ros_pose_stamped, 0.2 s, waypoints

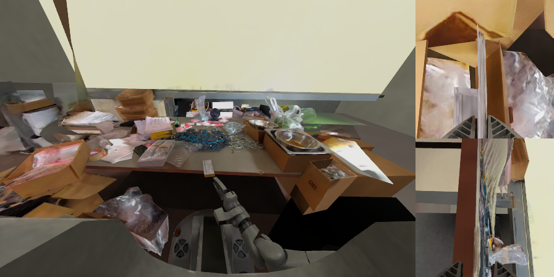R 222 -23 6, 90 44 0, 0 0 100, 26. L -7 587 -19, 41 40 -82, 91 -25 34, 8. Base. Camera -236 23 564, 86 0 -51, 0 -100 0
right_pose: {position: {x: 0.2218, y: -0.0226, z: 0.0064}, orientation: {x: 0.376, y: 0.598, z: 0.601, w: 0.375}}
right_gripper: {position: 0.0264}
left_pose: {position: {x: -0.0069, y: 0.5874, z: -0.0192}, orientation: {x: -0.730, y: -0.614, z: -0.299, w: 0.020}}
left_gripper: {position: 0.0078}
base: {forward: 0.0000, left: 0.0000, turn_left: 0.000}

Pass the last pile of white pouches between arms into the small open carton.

right_pose: {position: {x: 0.2218, y: -0.0226, z: 0.0064}, orientation: {x: 0.377, y: 0.597, z: 0.600, w: 0.375}}
right_gripper: {position: 0.0275}
left_pose: {position: {x: -0.0126, y: 0.5896, z: -0.0234}, orientation: {x: -0.730, y: -0.616, z: -0.296, w: 0.031}}
left_gripper: {position: 0.0026}
base: {forward: -0.0001, left: 0.0001, turn_left: 0.000}
